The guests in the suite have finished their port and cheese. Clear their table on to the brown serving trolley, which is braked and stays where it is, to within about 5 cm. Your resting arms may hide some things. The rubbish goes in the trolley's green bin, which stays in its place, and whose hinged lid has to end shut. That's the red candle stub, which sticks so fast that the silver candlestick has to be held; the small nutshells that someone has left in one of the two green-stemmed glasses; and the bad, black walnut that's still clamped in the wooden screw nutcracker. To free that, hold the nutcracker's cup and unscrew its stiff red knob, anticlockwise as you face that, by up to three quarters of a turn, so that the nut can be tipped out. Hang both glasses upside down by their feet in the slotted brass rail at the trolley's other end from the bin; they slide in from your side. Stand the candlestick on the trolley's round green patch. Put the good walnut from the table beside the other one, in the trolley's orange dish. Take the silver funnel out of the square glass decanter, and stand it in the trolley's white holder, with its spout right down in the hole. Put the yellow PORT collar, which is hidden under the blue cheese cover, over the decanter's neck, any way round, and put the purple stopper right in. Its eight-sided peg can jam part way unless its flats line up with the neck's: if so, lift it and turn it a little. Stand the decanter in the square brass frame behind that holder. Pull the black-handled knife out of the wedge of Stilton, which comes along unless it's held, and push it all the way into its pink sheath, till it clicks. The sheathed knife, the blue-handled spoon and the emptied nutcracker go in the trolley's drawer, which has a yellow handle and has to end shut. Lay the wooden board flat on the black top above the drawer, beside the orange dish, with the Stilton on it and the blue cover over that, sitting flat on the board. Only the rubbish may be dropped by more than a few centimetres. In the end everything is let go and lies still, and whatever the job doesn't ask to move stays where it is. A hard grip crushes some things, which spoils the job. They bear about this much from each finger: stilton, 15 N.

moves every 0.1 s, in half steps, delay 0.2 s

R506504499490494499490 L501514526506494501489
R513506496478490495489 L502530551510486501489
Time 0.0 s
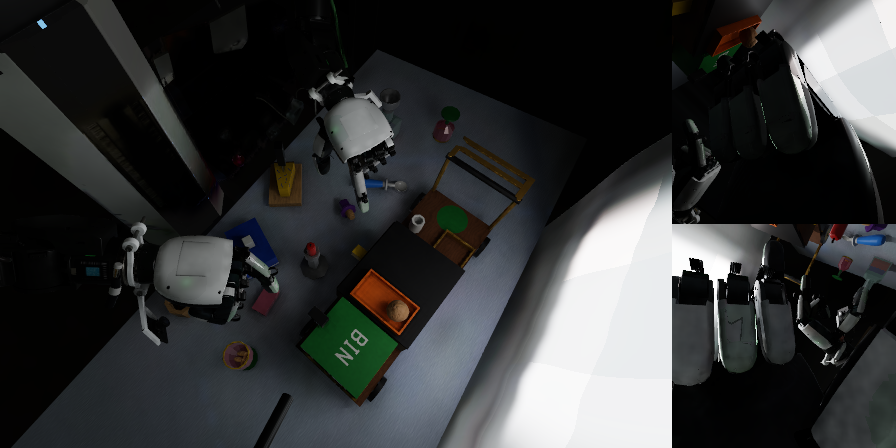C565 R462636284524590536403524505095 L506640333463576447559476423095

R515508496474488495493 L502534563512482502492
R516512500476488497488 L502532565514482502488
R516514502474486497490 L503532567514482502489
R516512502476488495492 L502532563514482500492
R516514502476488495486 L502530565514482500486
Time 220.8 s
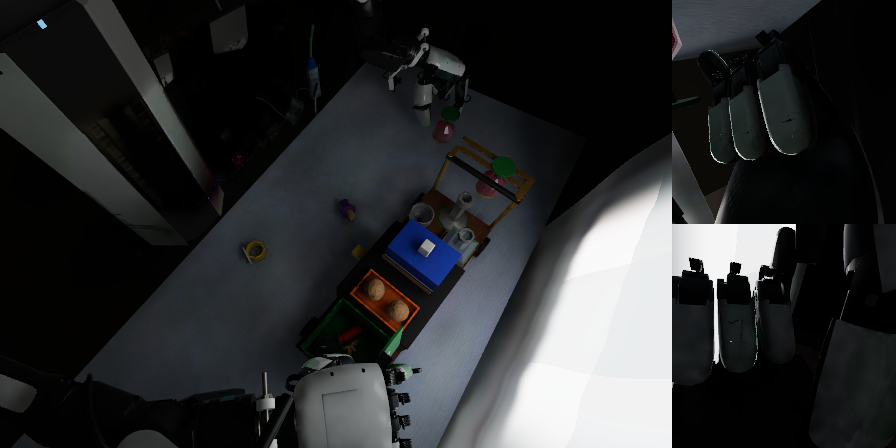C565 R511620255535561571408536515045 L563667396530551419594501535060

R450516532
R445522535
R454520528
R453530532
R451536536
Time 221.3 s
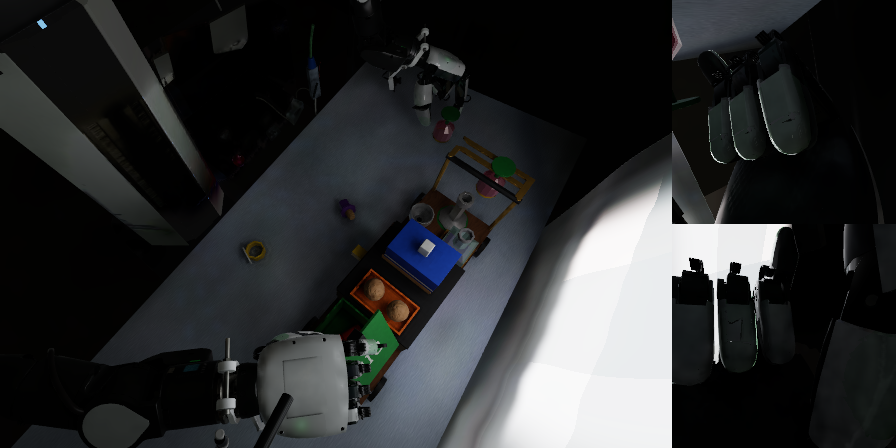C565 R501623264535561572408536514045 L563667396530551419594501535060

R458534529
R456542529
R456550531
R463542523
R467548524501498506500
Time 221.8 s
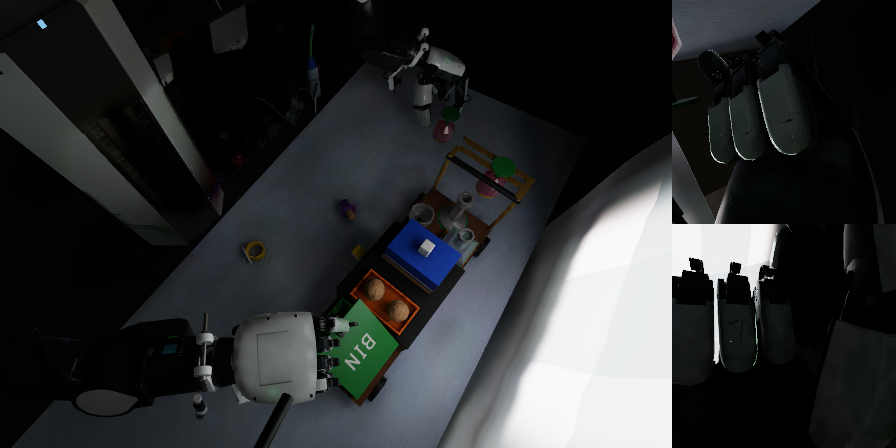C565 R493629270537560571409538516045 L563667396530551419594501535060

R473546519
R471548518
R478536513
R485532510
R489530509
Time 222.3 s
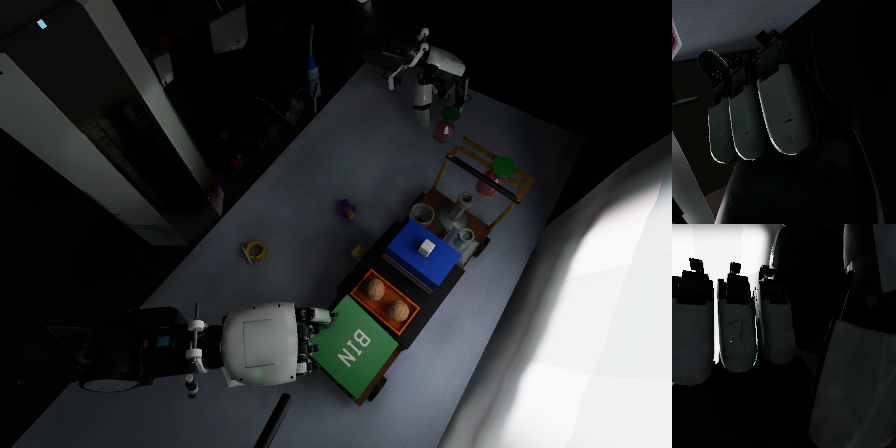C565 R488638274535561571408536515045 L563667396530551419594501535060

R489530509
R491528509
R493524509
R493522509
R493522509
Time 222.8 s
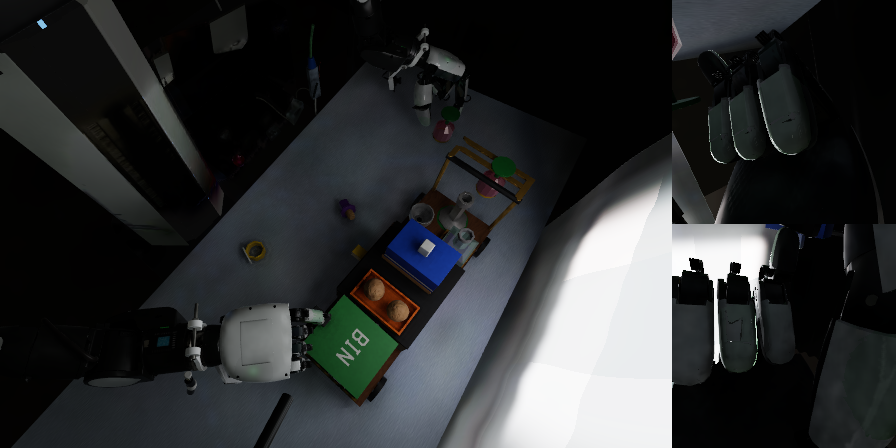C565 R486642275536561571408536516045 L563667396530551419594501535060

R493522507
R493518507
R495512505
R498506504
R498504502
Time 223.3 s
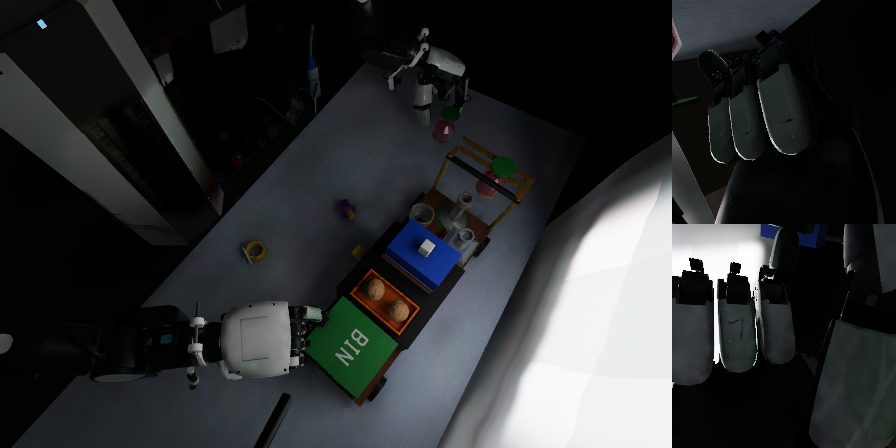C565 R485645276535561571408536515045 L563667396530551419594501535060

R498504502
R498504502
R498504502
hold
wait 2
R500506500
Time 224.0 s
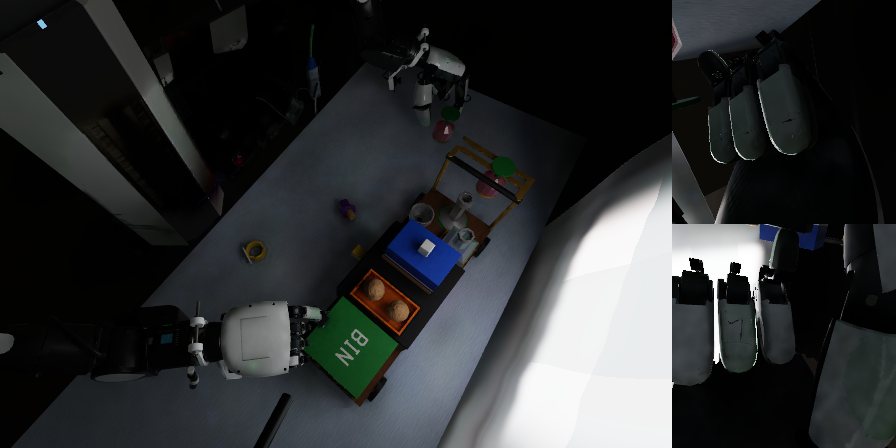C565 R485646276535561571408535515045 L563667396530551419594501535060

R500512502
R500510502
R500512500
R500514500
R500518500
R498522500
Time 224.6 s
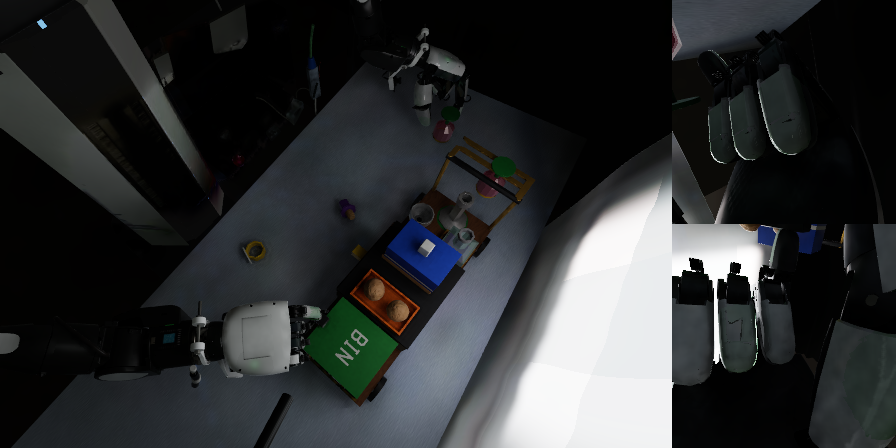C565 R485647277535560572408536515045 L563667396530551419594501535060

R498520500
R500500500500500500500
R500500500
hold
hold
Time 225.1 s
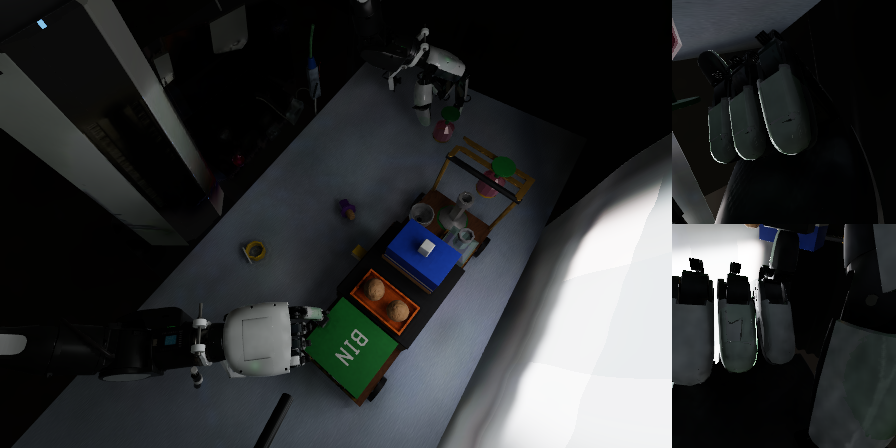C565 R486647276537559572409538516045 L563667396530551419594501535060

R499472496 L507516495
R499442496498500502500 L514530488
R499442494 L514528488
R481456475482502496500 L502534486
R457482460466504500500 L502534484
R437498456463504503500 L502528484
R429504455465504506500 L499520490
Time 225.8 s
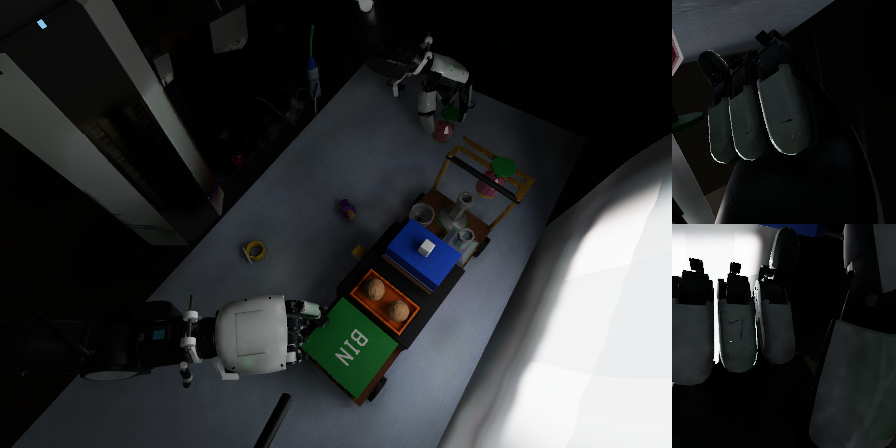C565 R483641274536568564408538510045 L567671393530551419594499535060

R446504465477504505500 L499512496
R446504463477504507500 L498508498498498500460
R443504458469504506500 L498506498500498500460
R452502468477504505500 L496506499500500502460
R448502467477504507500 L496504499500500502460
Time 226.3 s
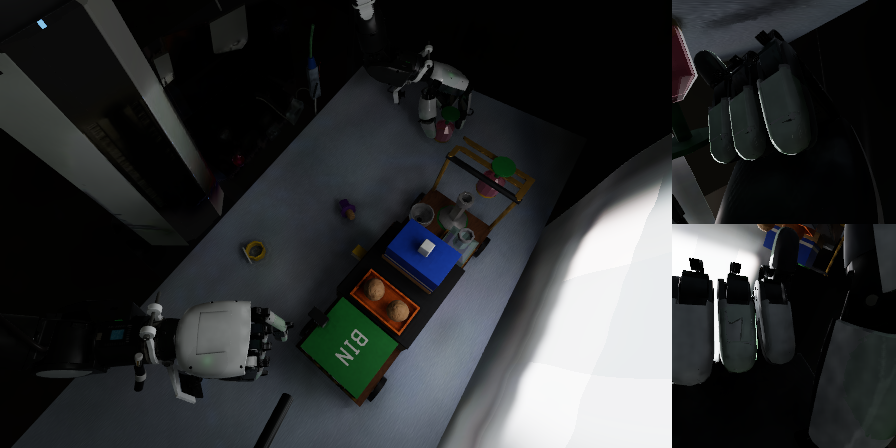C565 R470643266532584543406535503045 L567673392531550419593499536043

R443502458469502508500 L496504501500500502460
R454500468477502505500 L498502500500500500460
R450498465477502507500
R443500460470502510500
R456500468479502507500
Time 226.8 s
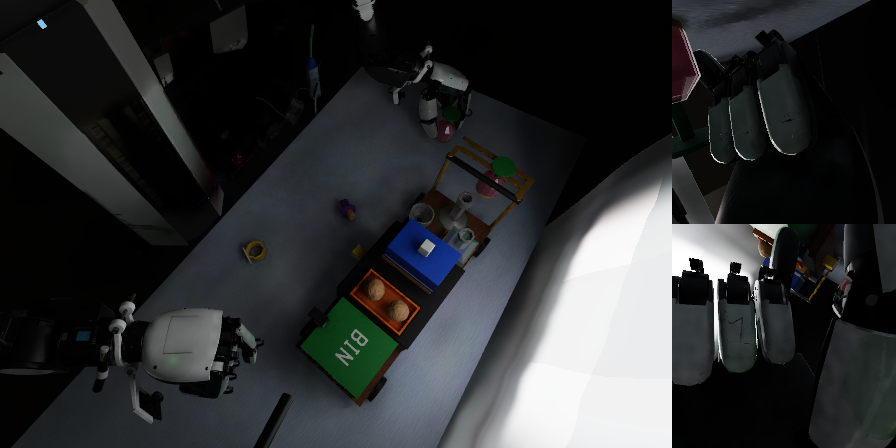C565 R459644259528593525405530497045 L567674391531550419593500536043

R452496468477504509500
R445494461468502510500
R457496472479502507500
R455494470477502509500
R449492461468502512500
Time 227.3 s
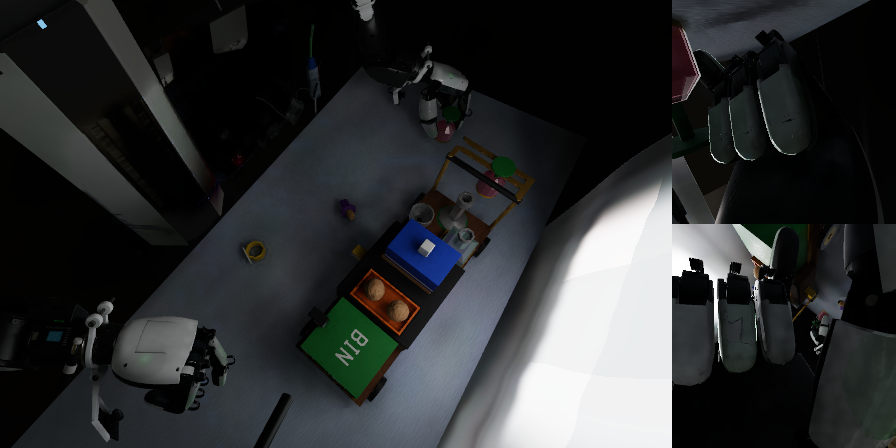C565 R448645251520598503402520493045 L567673391531550419593500536043

R459494473479502509500
R463492475483502510500
R463490473479500509500
R461490471477502509500
R474492483485502506500
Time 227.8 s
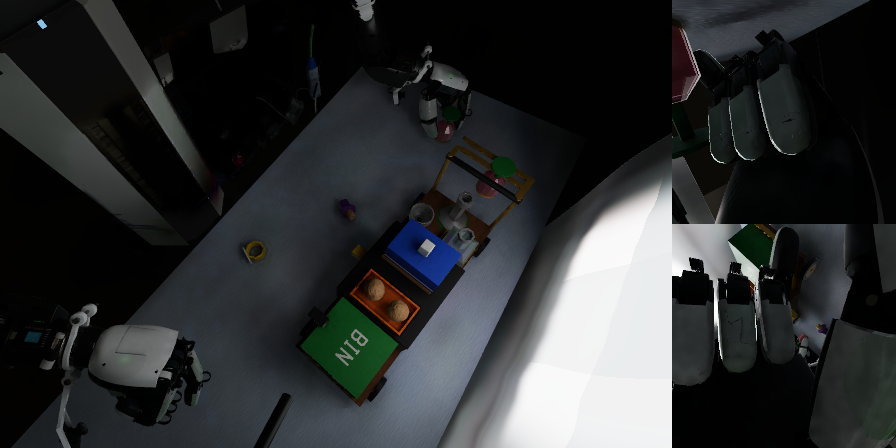C565 R439644244512598483401510490045 L567673391531550419593500536043

R481494488489500505500
R483492488489500505500
R482492486489500505500
R483492488492500503500
R486492486490500503500
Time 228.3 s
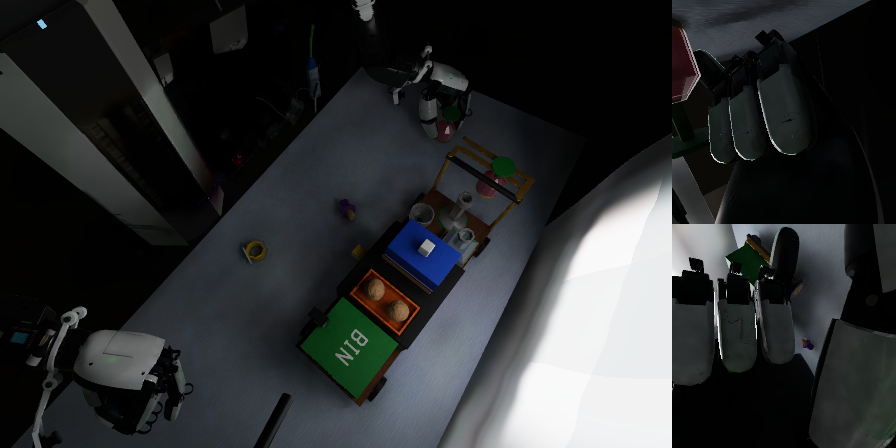C565 R433643241506596473401504489045 L567674391531550419593500536043

R488492486490502503500
R487494490492502503500
R491494493494500501500
R495494493
R499494496
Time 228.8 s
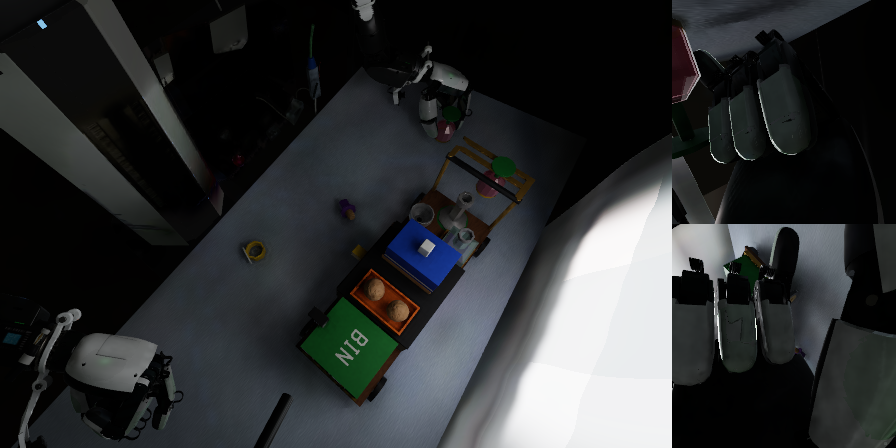C565 R430642238503594467401500490045 L567674391531550419593500536043

R501494496
R501494496
R501494496
R502494496
R502496498
hold
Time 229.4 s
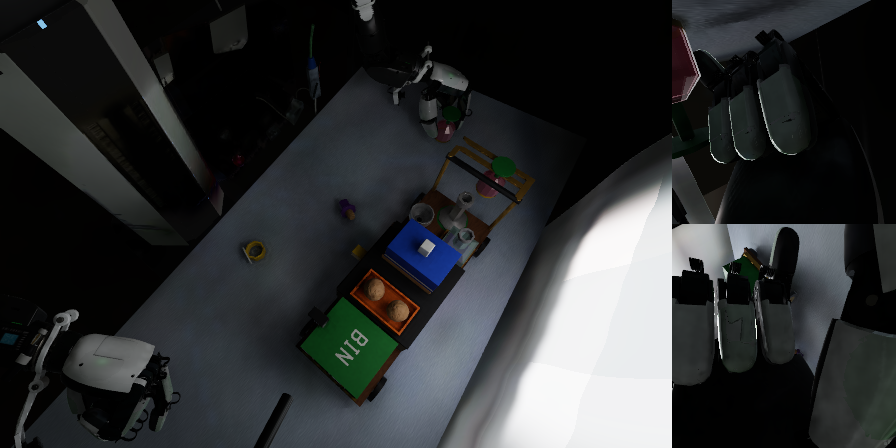C565 R430642238503594466401500490045 L567674391531550419593500536043

hold
L500464500
L500428500
L496410481500510500490
L503398462503518494490
L495416445501524494490
L486436438499524496490
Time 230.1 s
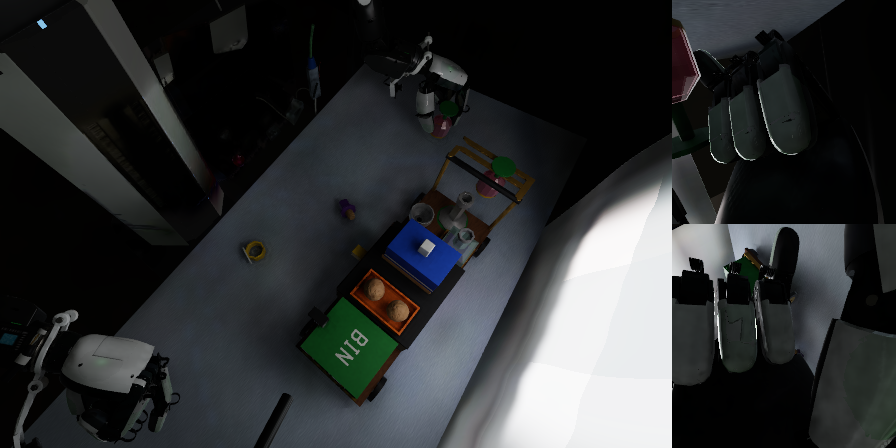C565 R430642238503594466401500490045 L564664388525552418595502530043

L480452439498524498490
L476458436496524498490
L476460438496524498490
L483460445496520498490
L491466463496512498490
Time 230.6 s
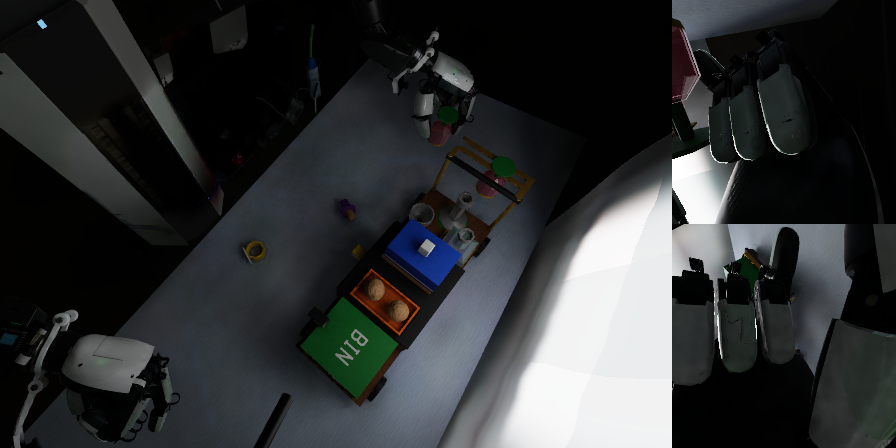C565 R430642238503594466401500490045 L557655373506552415600503508043

L498472467497510496490
L500476470499512496490
L500478470499512496490
L503480476499508496490
L506482483497506496490
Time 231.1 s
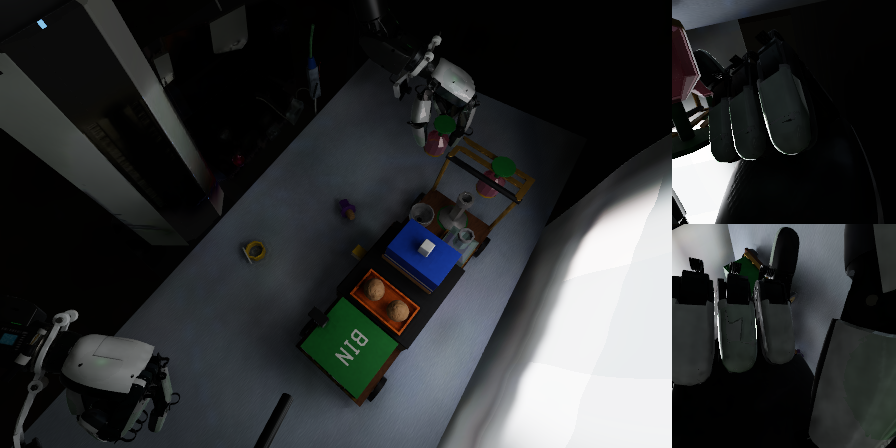C565 R430642238503594466401500490045 L553651364496551414600502497043

L506482485496506498490
L508484487
L506484487499504496490
L506484487499504496490
L507486491
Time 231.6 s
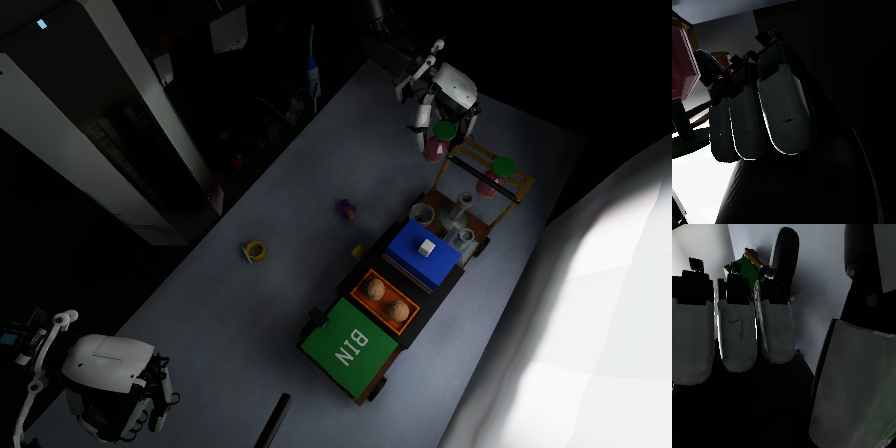C565 R430642238503594466401500490045 L553650360492550414600502491043

L508488497
L508490501
L508490501
L508490501
L508490501
L506492501
L506494501
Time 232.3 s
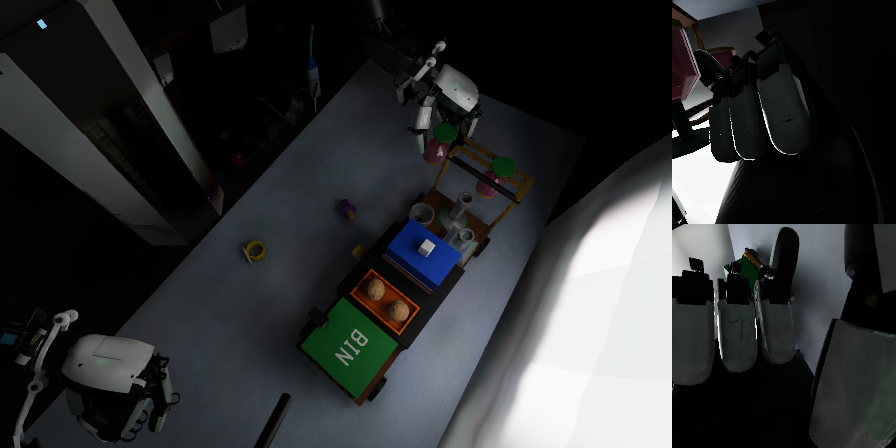C565 R430642238503594466401500490045 L553649359491550414599501490043

L504496501
hold
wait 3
L506496499502502502490
L510494497505502505490
L517492492
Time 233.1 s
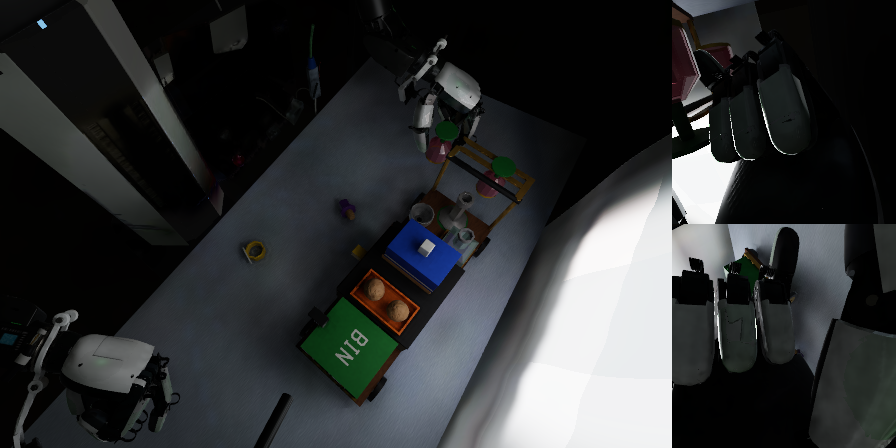C565 R430642238503594466401500490045 L554648359491550414599501490043

L520494484
L520498482
L519502480
L515506476
L515506476
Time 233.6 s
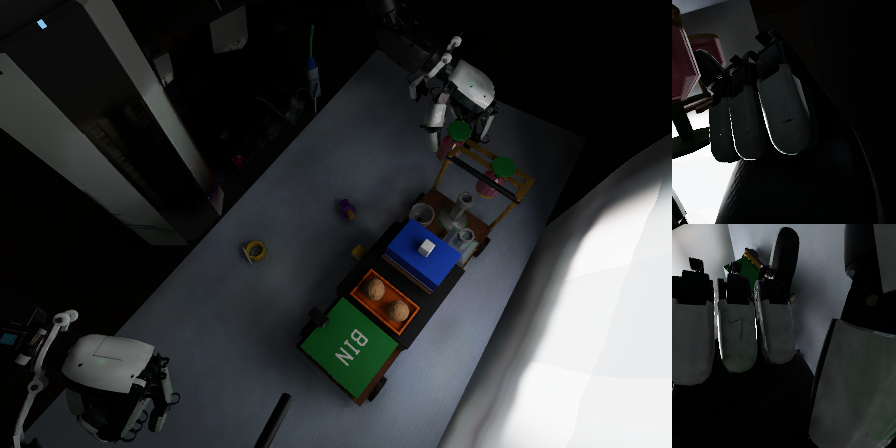C565 R430642238503594466401500490045 L559646357491553416599500490043

L515504478
L508504485
L508504487
L507504489
L510504487
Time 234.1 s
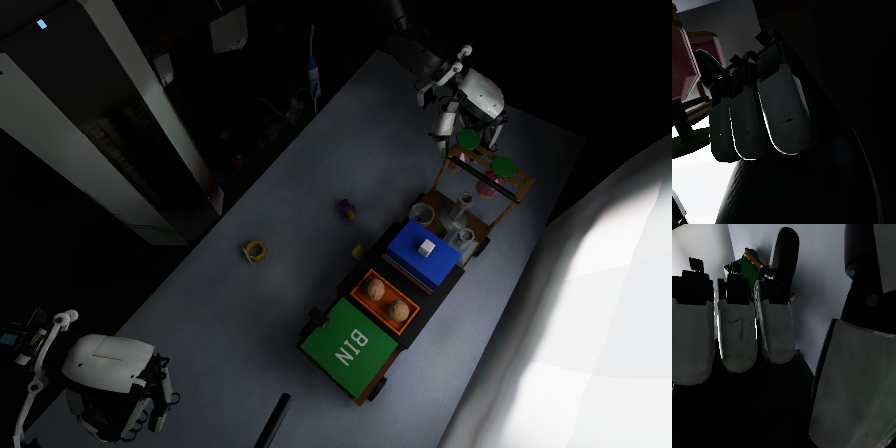C565 R430642238503594466401500490045 L562647353490553416599502489043

L510502487
L510502487
L507502489
L503504492
L499504496
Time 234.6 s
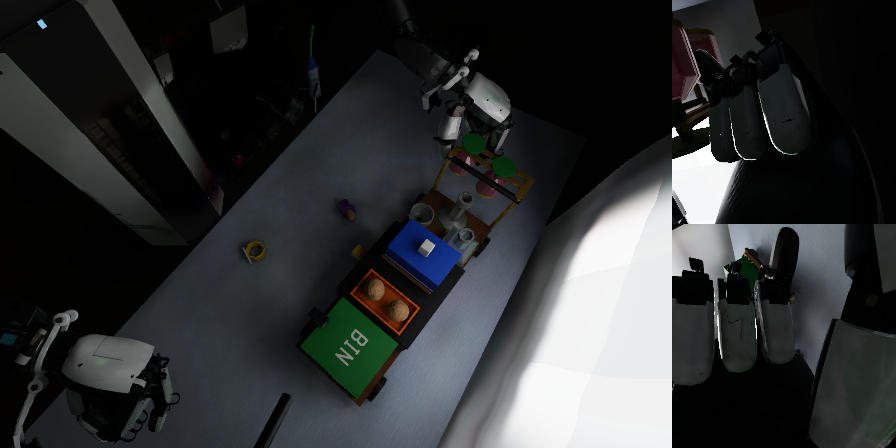C565 R430642238503594466401500490045 L565647351490552415599502489043

L496504498
L498502498
hold
L498508500
L498514500
L500510500
L500512500
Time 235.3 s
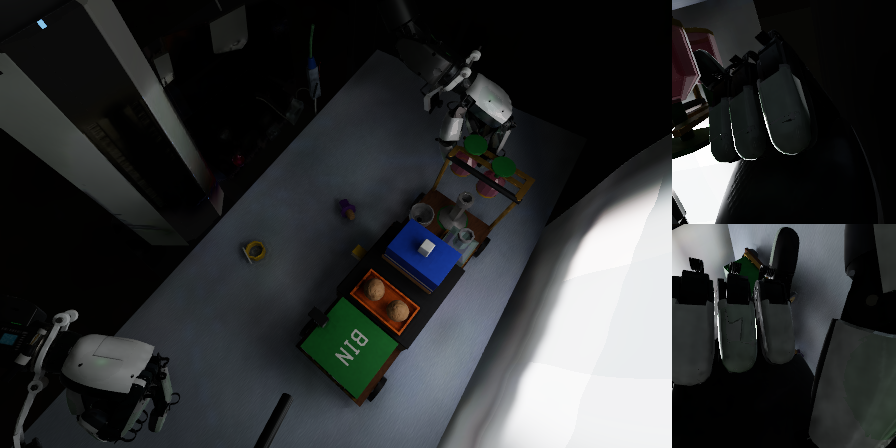C565 R430642238503594466401500490045 L565647350490552415599502489043

L500514500
L500500500
L500500500
hold
hold
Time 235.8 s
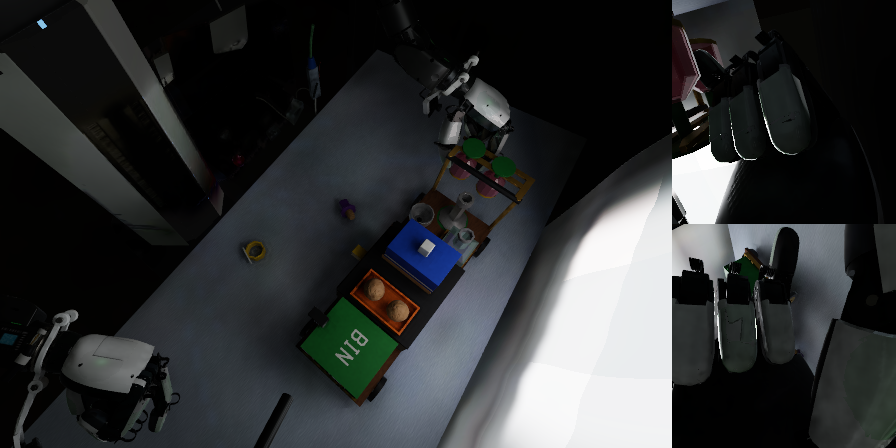C565 R430642238503594466401500490045 L565649350490552415599502489043

hold
L498502500500500500522
L498502500500500500522
L500500500498500500519
L500500500500500500512
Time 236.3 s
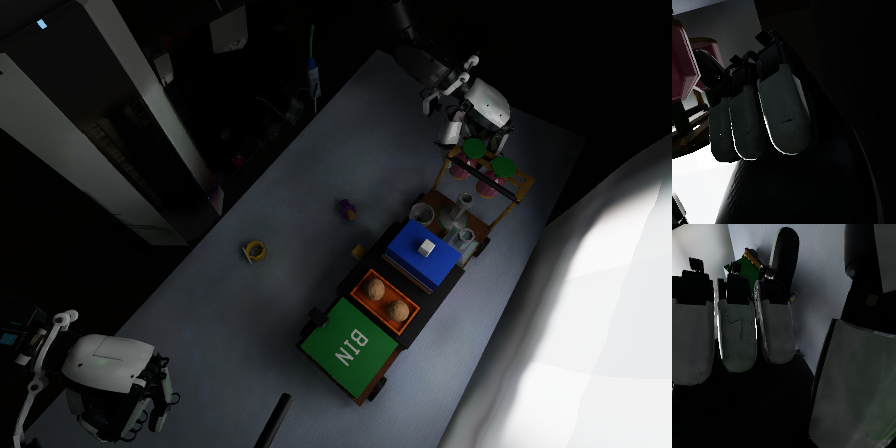C565 R430642238503594466401500490045 L565649350490552415599502490048

L500502502502500500508
L498500500500500502506
L498500500498500502505
L500500500500500500505
L500500500500500500505
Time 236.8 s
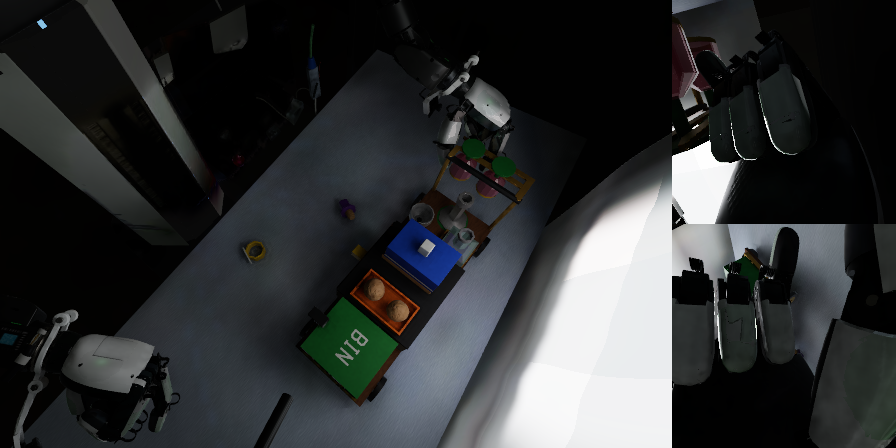C565 R430642238503594466401500490045 L565649350490551415599502490055

L500500500500500500505
hold
hold
hold
L503468523
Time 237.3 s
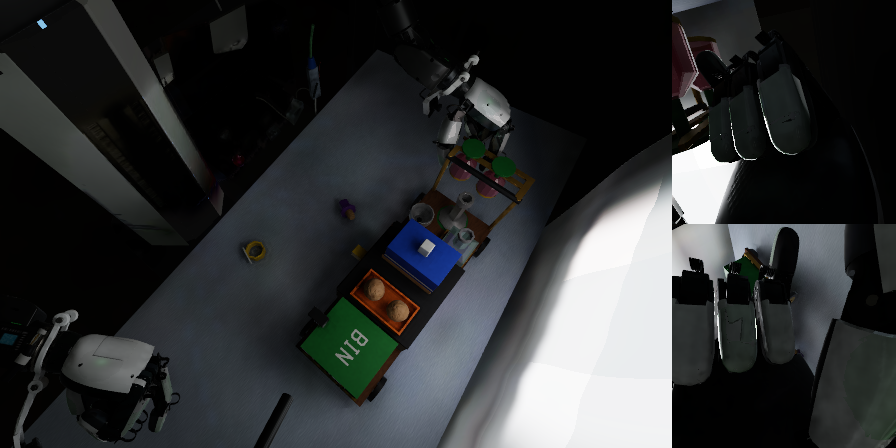C565 R430642238503594466401500490045 L565649350490551415599502490056

L506436547
L496404548504504486500
L487388539510510473500
L460418501505514476500
L440456478502514484500
L426484462503516490500
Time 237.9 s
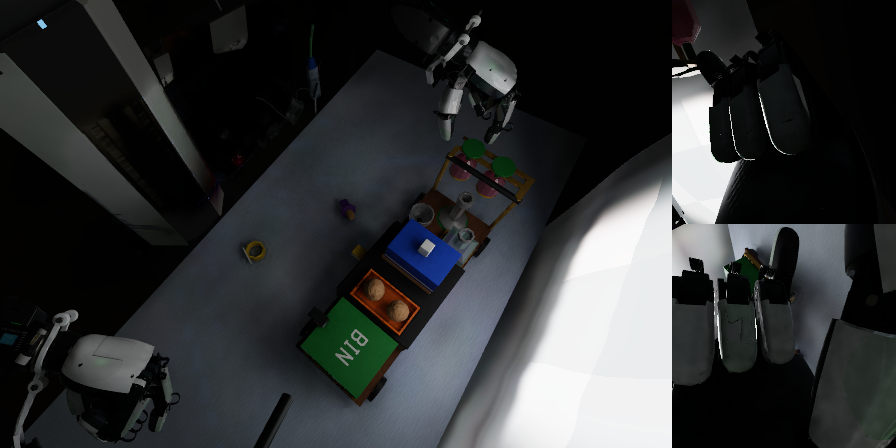C565 R430642238503594466401500490045 L562631357492557418598490483056

L444494469502512496500
L448502467502512496500
L446510469505512493500
L433514459505514495500
L446512469504512499500
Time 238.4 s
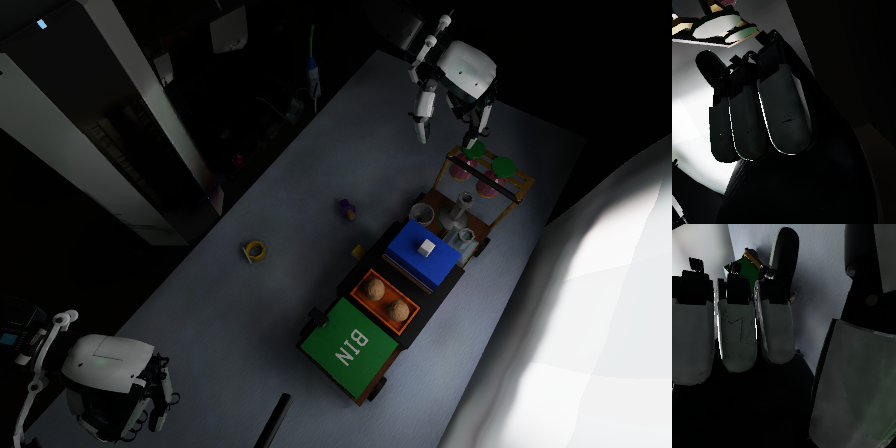C565 R430642238503594466401500490045 L549631350487562423595484471056

L448518467504510499500
L444524469506512497500
L432530461506514497500
L444526469506512501500
L446526469506510501500
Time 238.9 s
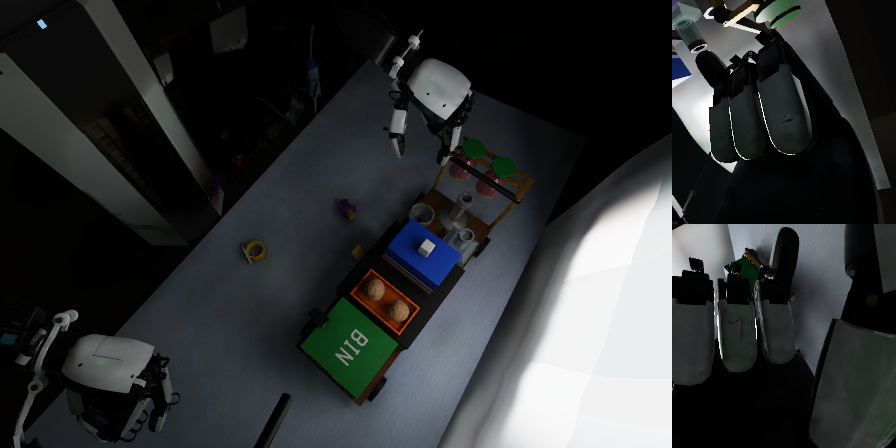C565 R430642238503594466401500490045 L537635343482568428591483461056

L442528468508512497500
L432530463508514497500
L442524468506512501500
L439524470504510502500
L437524470506512499500
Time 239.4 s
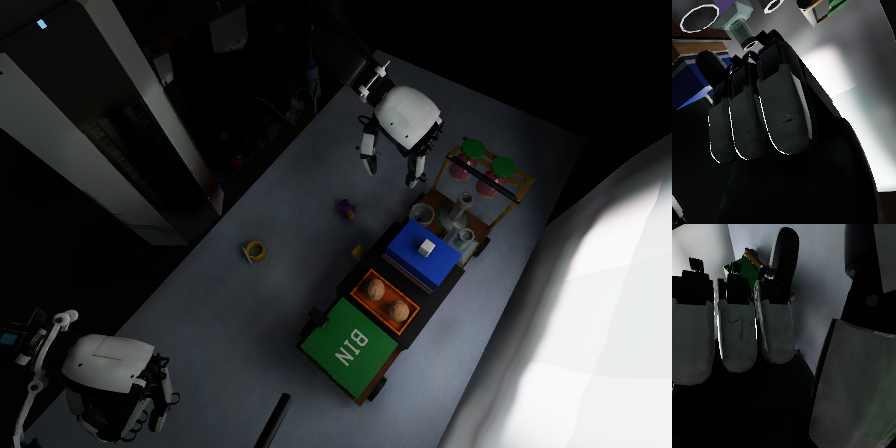C565 R430642238503594466401500490045 L524642337477573436586484451056

L430530467508514497500
L441524472506512501500
L439524472506512501500
L435526471508512499500
L427526470508512497500
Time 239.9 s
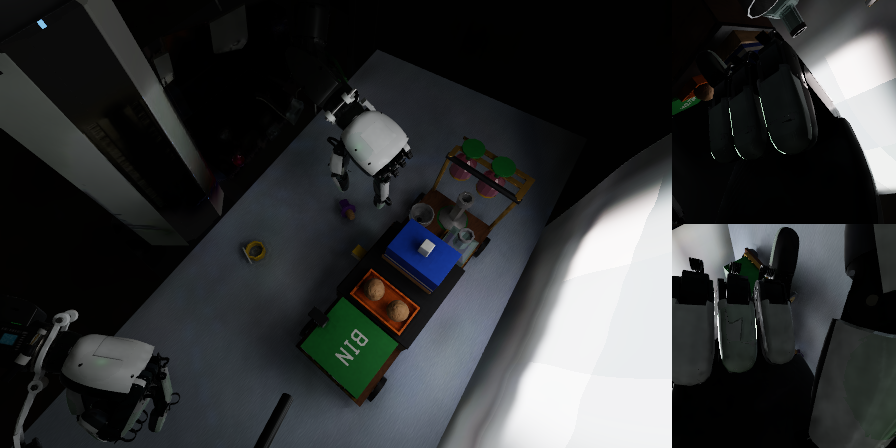C565 R430642238503594466401500490045 L512647331474578443581485443056

L435520471506512503500
L435520471506512503500
L435522473508514499500
L427524472508514497500
L435518475504512501500
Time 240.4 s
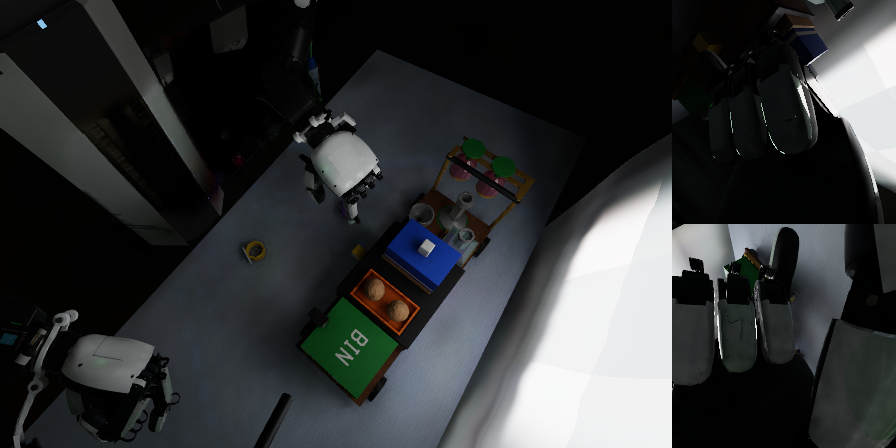C565 R430642238503594466401500490045 L500652327473583452575487436056

L433518475506512501500
L430520477508514499500
L423522472508514499500
L437516476506512501500
L432516477506512501500
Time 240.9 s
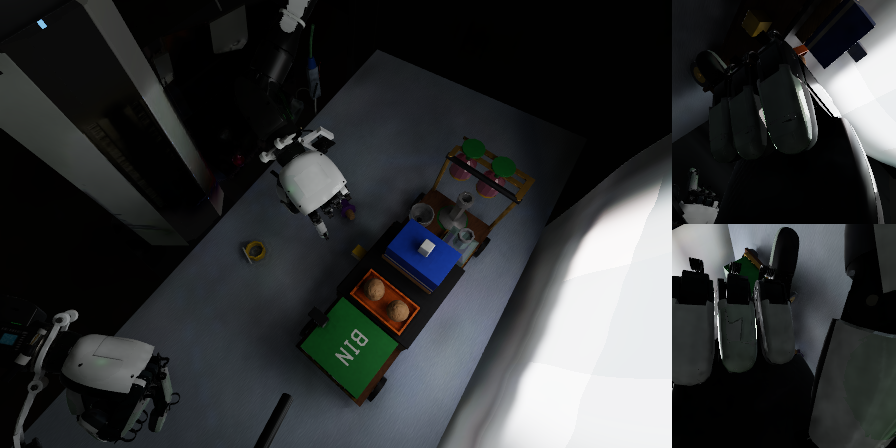C565 R430642238503594466401500490045 L486657322471587461568490427056

L428518479508514497500
L424520476510516497500
L432516477508514501500
L444514481506510501500
L455512486506508499500
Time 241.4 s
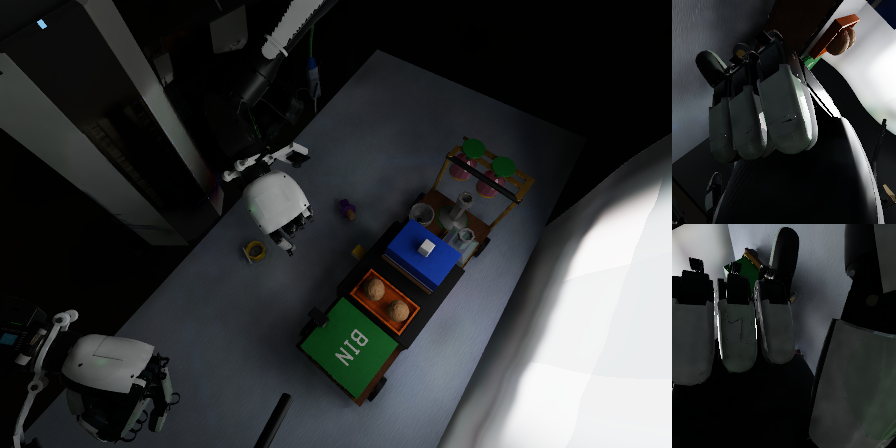C565 R430642238503594466401500490045 L471662318469591471559495419056

L461512489506508497500
L465510487504508499500
L471508490504506499500
L477508493504504499500
L481506493502504500500
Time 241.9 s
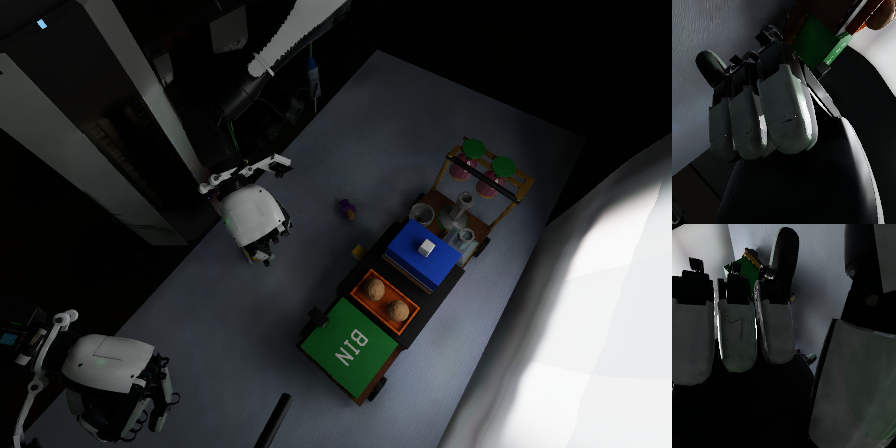C565 R430642238503594466401500490045 L463664316470593478554498416056

L481506493502504500500
L485506494504504499500
L483506494
L487502494
L492500497
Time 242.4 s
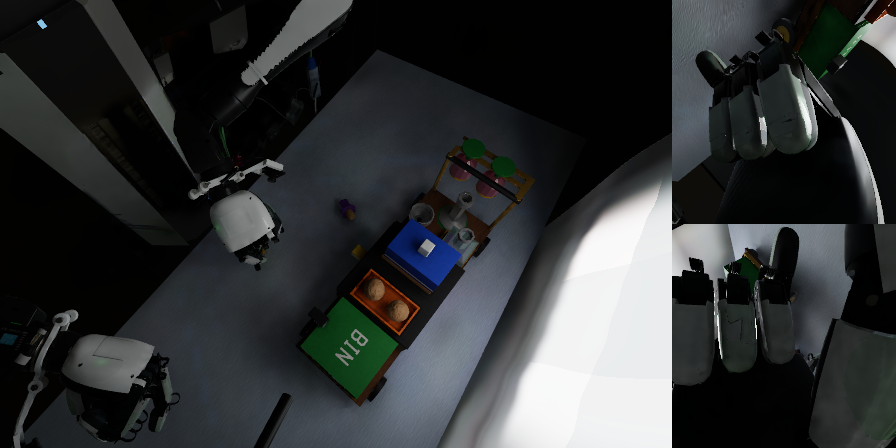C565 R430642238503594466401500490045 L460666315470594481552500415056

hold
hold
hold
L500516498500502498500
L502528498
L502534502
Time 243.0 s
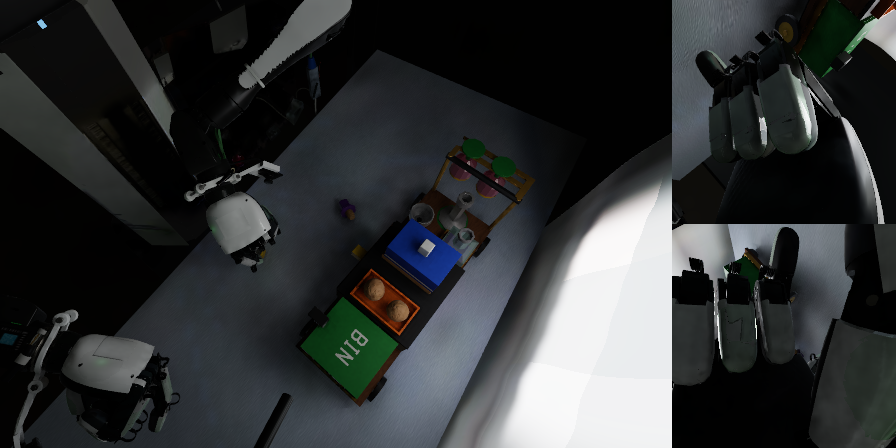C565 R430642238503594466401500490045 L459666314470594481552499415056

L499530506
L498524504
L498520500
L498520500
L500520502
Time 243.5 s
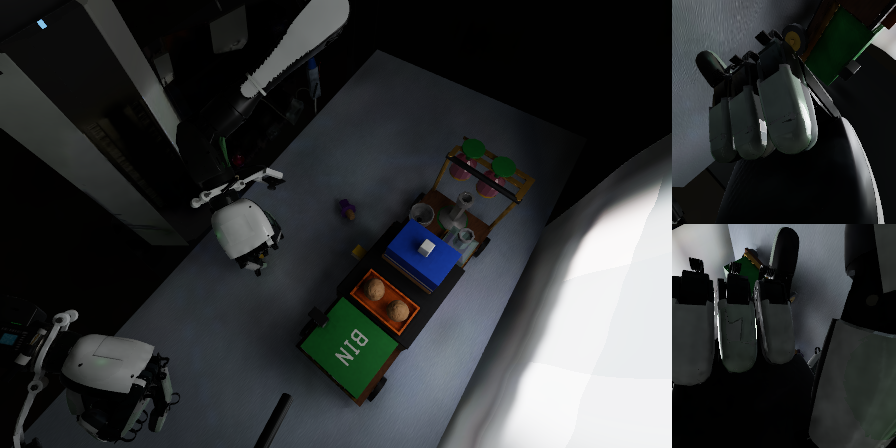C565 R430642238503594466401500490045 L460672314471594481552499414056

L498514502
L498512502
L498512502
L498510502502500500460
L498506504502500500460
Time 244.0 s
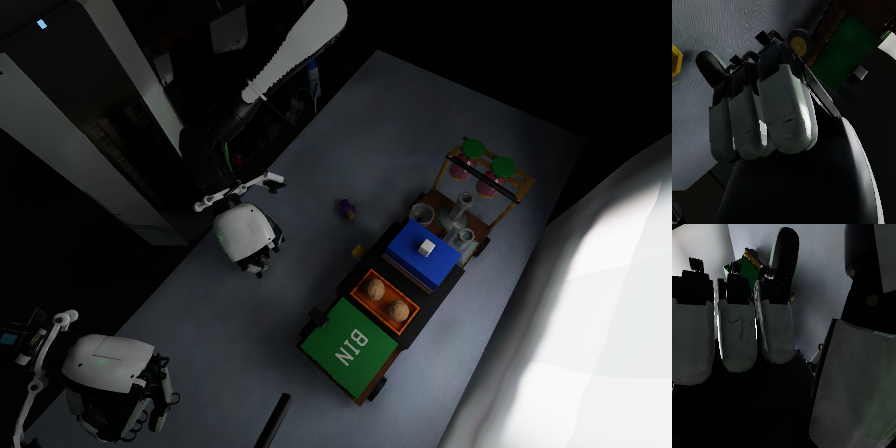C565 R430642238503594466401500490045 L460675314471594481552499414056

L498502502500502500460
L498502500500502500467
L500504502500500500467
L500502502500500500467
hold
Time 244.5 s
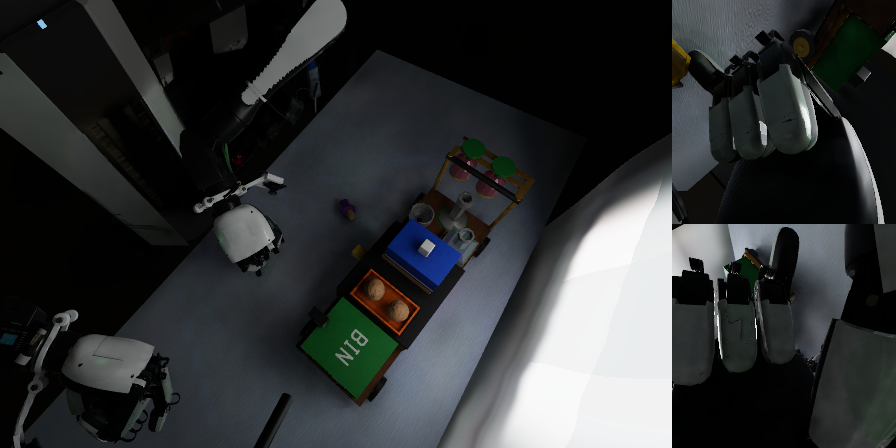C565 R430642238503594466401500490045 L459675314471594482551499414036

hold
hold
hold
L502466502
L504430501
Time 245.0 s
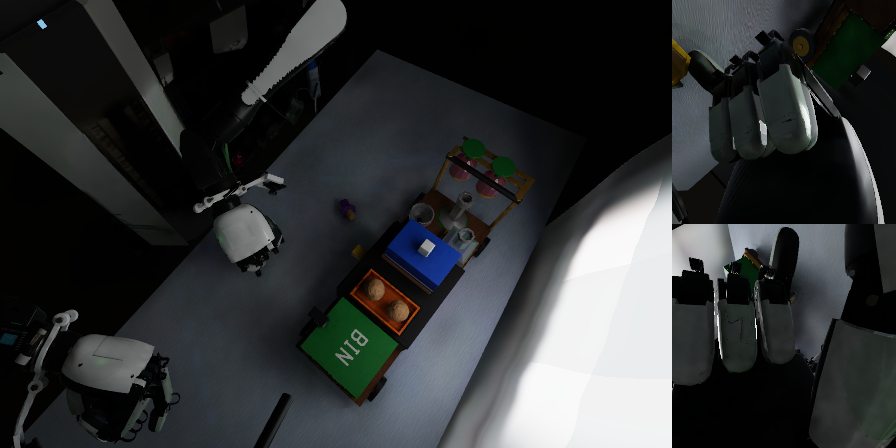C565 R430642238503594466401500490045 L459675314471594481551499414036

L531428498491504505490
L564444492481504506490
L586466505483504504490
L595474510488502500490
L593474512488502500490
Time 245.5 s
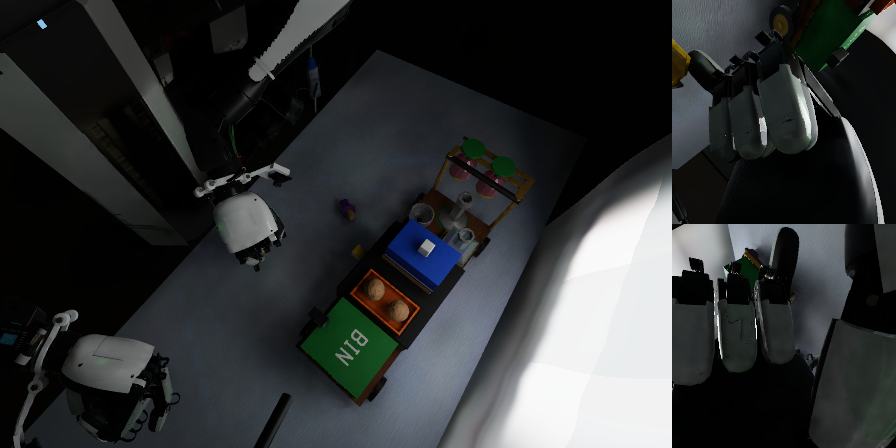C565 R430642238503594466401500490045 L465664313465591476548495412036

L589474512490502501490
L591474514492502499490
L593470512492502499490
L591468512492502499490
L591464512494500497490
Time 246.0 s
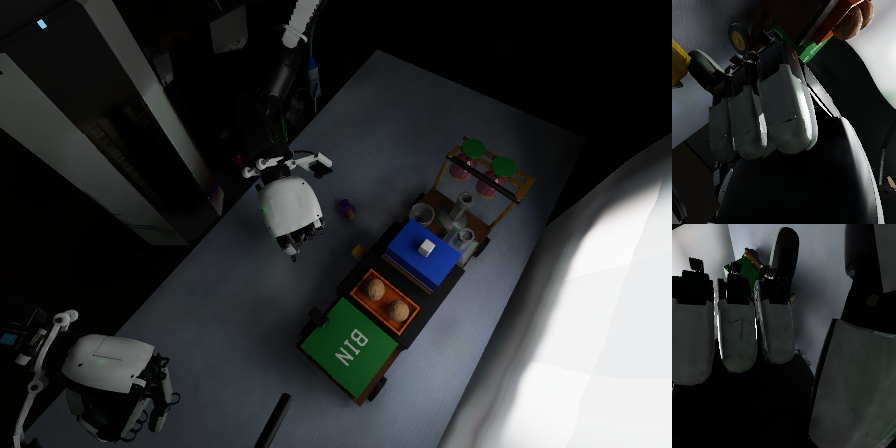C565 R430642238503594466401500490045 L482659315460587470545490411036

L589462512494500497490
L584460509494500499490
L595450514496500499490
L607440516496500499490
L617430519
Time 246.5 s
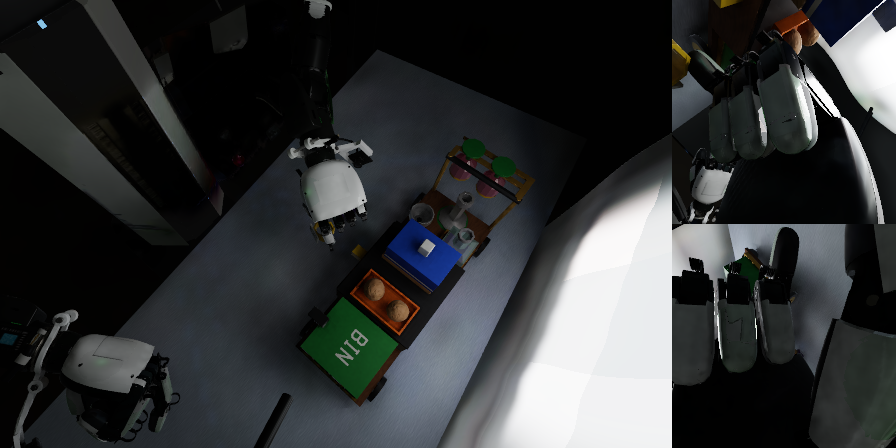C565 R430642238503594466401500490045 L499651317457584467543487411036

L618428521499496496490
L613426519498492498490
L611428518501490494490
L600444507504488497490
L589464497506486497490
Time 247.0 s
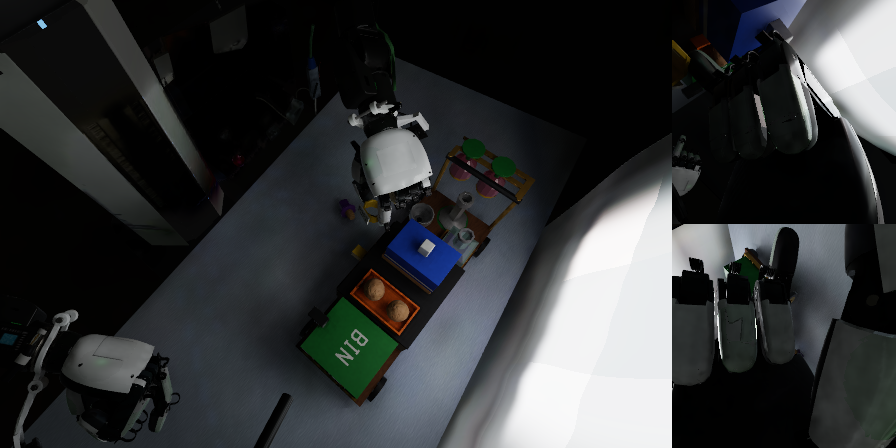C565 R430642238503594466401500490046 L523635320458584465545485412036

L582476492508486497490
L574490477513486494490
L569500467513484494490
L563506464513486494490
L553510461513484494490
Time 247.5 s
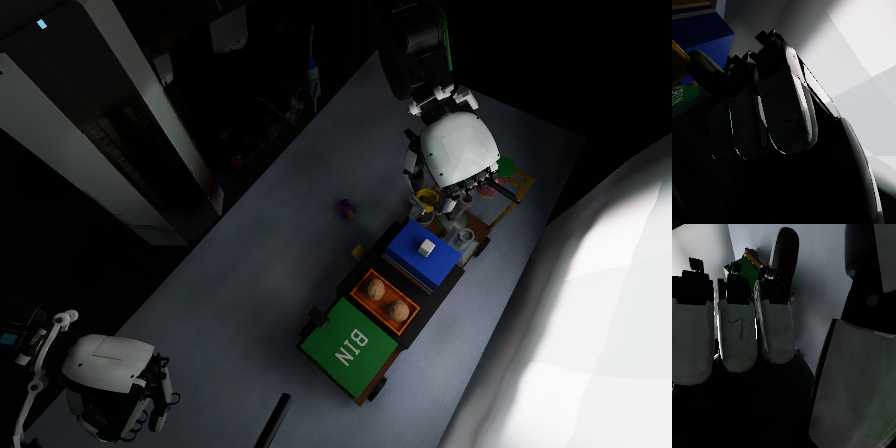C565 R430642238503594466401500490046 L543631320464587466557491418036

L544512459513484496490
L535512462513488494490
L525508465508490497490
L513502477504494497490
L510504483502494498490
